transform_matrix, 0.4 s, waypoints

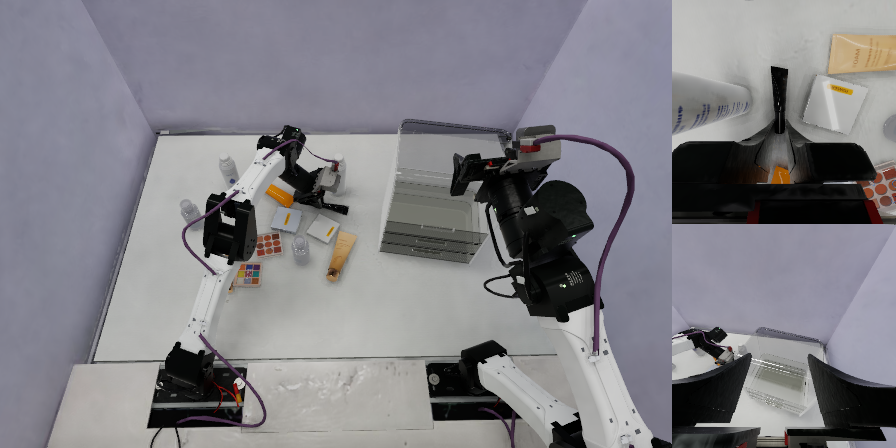R 286 -248 438, 99 9 7, 9 -99 5, 86. L 479 37 21, -12 -69 -71, -96 26 -9, 15. Camera -156 15 940, 52 -2 -85, -2 -100 1
right matrix: -0.076 0.090 0.993 0.286 0.041 -0.995 0.093 -0.248 0.996 0.048 0.072 0.438; gripper: 0.086
left matrix: -0.247 -0.962 -0.120 0.479 -0.677 0.259 -0.689 0.037 0.694 -0.089 -0.715 0.021; gripper: 0.015

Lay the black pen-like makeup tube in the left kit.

right matrix: -0.077 0.090 0.993 0.286 0.041 -0.995 0.093 -0.248 0.996 0.048 0.073 0.438
left matrix: -0.234 -0.969 -0.072 0.480 -0.671 0.215 -0.710 0.042 0.704 -0.118 -0.701 0.065; gripper: 0.000
